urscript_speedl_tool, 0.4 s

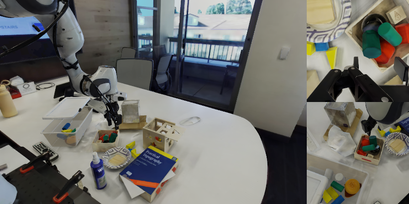R -227 529 784, 0 100 0, -77 0 64, 60. Camera 658, 0 43 90, 100 0 0

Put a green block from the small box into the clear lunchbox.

speedl(in_tool([-0.004, 0.005, 0.095, 0.00, 0.00, -0.18]), a=5)
rq_move(80)
